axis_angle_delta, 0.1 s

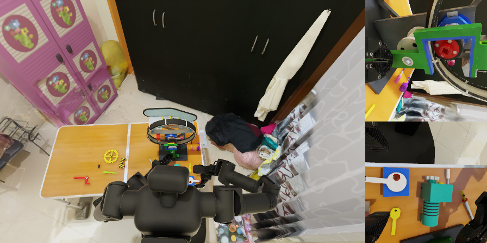R 258 -146 95, -1 50 -87, 100 3 0, 102. L 419 30 106, 77 -58 -26, -60 -80 0, 0. Camera -142 -42 1521, 52 -1 -85, 2 -100 2

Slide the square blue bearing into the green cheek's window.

right position: 0.0 0.2 -0.8; rotation: -0.64 0.38 -0.67 0.3; gripper: 10.2
left position: 0.3 0.2 0.1; rotation: 0.12 -0.65 0.75 0.5; gripper: 0.0
